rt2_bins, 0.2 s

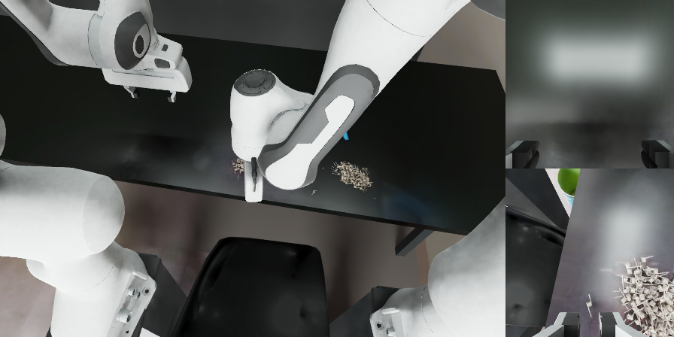R 281 57 48, 0 2 -100, 99 17 0, 14. L 421 322 132, -2 1 -100, 0 -100 -1, 78. Camera -139 -1 707, 55 7 -83, 13 -99 0

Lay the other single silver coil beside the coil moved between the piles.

0 128 129 128 132 127 128 204 128 128 128 128 128 128 0
